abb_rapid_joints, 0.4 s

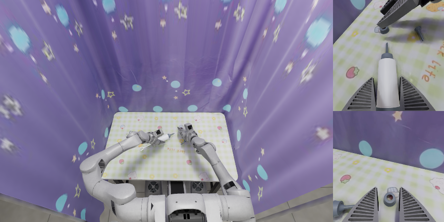R joints -75 -20 -22 -110 33 -53 -16, 656 -62 58, 79 27 -56, 32 -95 0, 50. L joints 29 59 74 -113 -45 48 -12, 574 103 26, 42 -38 -82, -86 -45 -23, 59. Camera -117 48 1255, 62 1 -78, -2 -100 -3
T_ROB_R: MoveAbsJ [-74.7,-19.6,-22.4,-110.5,32.9,-53.5,-16.0], vmax, fine, tool0;
T_ROB_R: g_MoveTo 50.2;
T_ROB_L: MoveAbsJ [28.9,59.4,74.5,-112.8,-44.6,47.7,-12.3], vmax, fine, tool0;
T_ROB_L: g_MoveTo 59.1;

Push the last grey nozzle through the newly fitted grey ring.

T_ROB_R: g_MoveTo 51.7;
T_ROB_L: MoveAbsJ [28.4,60.1,74.0,-113.9,-45.3,48.7,-12.8], vmax, fine, tool0;
T_ROB_L: g_MoveTo 62.5;
